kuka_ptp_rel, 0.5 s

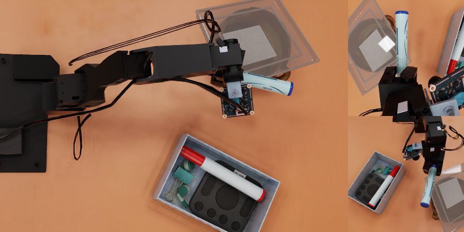R joints 86 21 -28 82 -200, 176 9 96, 26 1 -97, -26 -96 -8, 16. Camera -23 -113 704, 21 12 -97, 98 -5 20

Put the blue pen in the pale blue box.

PTP_REL {A1 36.05, A2 11.02, A3 -15.96, A4 1.43, A5 26.22}
GRIP(0.0)
